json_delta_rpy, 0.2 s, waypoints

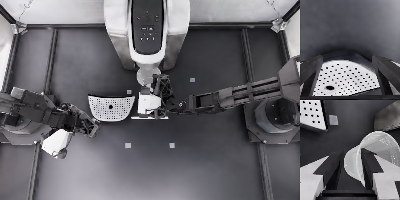R 90 8 91, 47 60 -65, 84 -8 54, 21. L -16 225 65, 13 -8 -99, 52 85 0, 61. Camera -150 -6 785, 28 1 -96, 0 -100 -1

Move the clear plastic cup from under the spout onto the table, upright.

{"right": {"position": {"x": 0.3, "y": -0.3, "z": 1.5}, "rotation": {"roll": 0.1, "pitch": -0.1, "yaw": 0.1}, "grip": 0.36}, "left": {"rotation": {"roll": -0.1, "pitch": 0.0, "yaw": 0.0}}}
